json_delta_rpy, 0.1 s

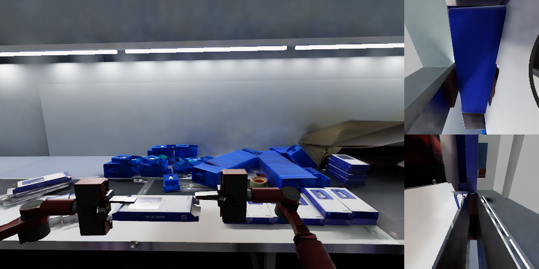R 633 8 163, 1 100 1, 0 -1 100, 0. L 592 207 156, 1 -100 -1, 0 1 -100, 28. Base. Camera 70 0 462, 98 -1 -18, -1 -100 -1

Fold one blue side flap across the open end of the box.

{"right": {"position": {"x": -4.8, "y": 0.1, "z": -0.2}}, "left": {"grip": 0.26}}
